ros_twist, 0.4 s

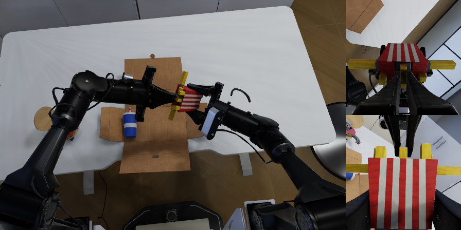R 328 -79 201, 57 81 -14, 64 -33 69, 60. L 316 -27 238, 5 -88 -48, 69 -32 65, 7. Camera 31 -22 854, 36 -2 -93, -7 -100 -1

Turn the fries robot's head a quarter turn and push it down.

right_twist: {linear: {x: 0.002, y: -0.002, z: -0.001}, angular: {x: -0.01, y: 0.00, z: 0.03}}
right_gripper: {position: 0.020}
left_twist: {linear: {x: -0.013, y: -0.022, z: 0.000}, angular: {x: 0.00, y: 0.00, z: 0.00}}
left_gripper: {position: 0.000}
